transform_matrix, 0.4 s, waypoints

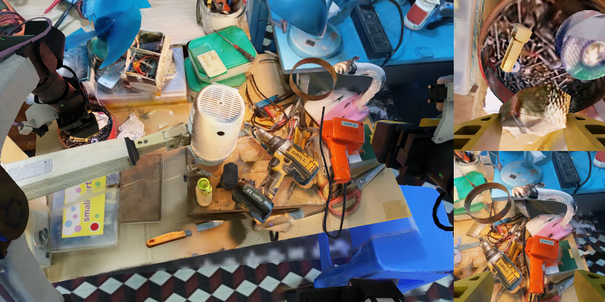R 251 -291 331, 81 0 -58, -1 -100 0, 60. L 424 261 92, 7 -13 -99, 93 36 2, 46. Camera 53 4 734, 40 -7 -92, -7 -100 4
right matrix: 0.581 -0.006 0.814 0.251 -0.007 -1.000 -0.002 -0.291 0.814 -0.004 -0.581 0.331; gripper: 0.060
left matrix: -0.356 0.932 0.074 0.424 0.923 0.363 -0.126 0.261 -0.144 0.023 -0.989 0.092; gripper: 0.046

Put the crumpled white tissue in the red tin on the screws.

right matrix: 0.580 -0.006 0.814 0.251 -0.007 -1.000 -0.002 -0.291 0.814 -0.004 -0.580 0.331
left matrix: -0.360 0.923 0.135 0.431 0.910 0.380 -0.169 0.256 -0.207 0.062 -0.976 0.106; gripper: 0.044
